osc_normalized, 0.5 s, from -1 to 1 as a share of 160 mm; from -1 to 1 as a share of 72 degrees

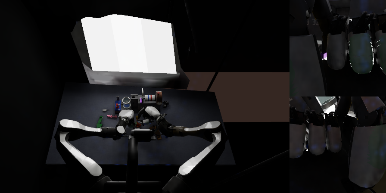R 405 21 90, -15 97 -20, -98 -17 -8, 7, tips 30 88 67, 32 55 71, 19 75 5, 35 73 -7, 50 72 -24. L 406 55 25, 11 -74 -67, 99 16 -2, 0, tips 39 -90 63, 36 -64 65, 19 -76 8, 34 -73 -5, 46 -74 -24. Camera -130 -3 1137, 57 -1 -82, 0 -100 2

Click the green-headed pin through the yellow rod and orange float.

[0.021, -0.001, 0.038, 0.000, 0.000, 0.007, 1.00, 0.000, 0.000, 0.000, 0.000, 0.000, 0.000, 0.000, 0.000, 0.000, 0.000, 0.000, 0.000, 0.000, 0.000, 0.000, -0.022, 0.037, 0.085, -0.007, 0.006, -0.010, 0.58, 0.000, -0.042, 0.012, 0.005, 0.023, 0.008, 0.000, 0.000, 0.000, 0.000, 0.000, 0.000, 0.000, 0.000, 0.000]
